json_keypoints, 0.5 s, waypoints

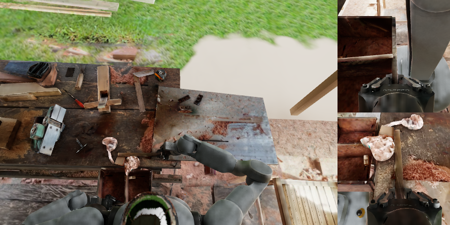R 360 32 42, 3 55 -83, 100 3 5, 22. L 76 222 -44, 2 -62 -79, -100 -3 -1, 11. Camera 36 -33 1321, 43 0 -90, 5 -100 2
{"right": {"points": [356.9, -34.0, 142.2, 339.3, 31.5, 41.1, 380.9, 32.9, 43.4]}, "left": {"points": [73.3, 296.4, 50.6, 60.5, 221.7, -43.7, 91.9, 222.6, -43.5]}}

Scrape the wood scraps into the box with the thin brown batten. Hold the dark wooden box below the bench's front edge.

{"right": {"points": [277.1, -32.9, 143.6, 269.0, 33.1, 43.2, 288.9, 33.9, 44.1]}, "left": {"points": [73.3, 296.4, 50.5, 66.2, 221.9, -43.8, 86.2, 222.5, -43.7]}}
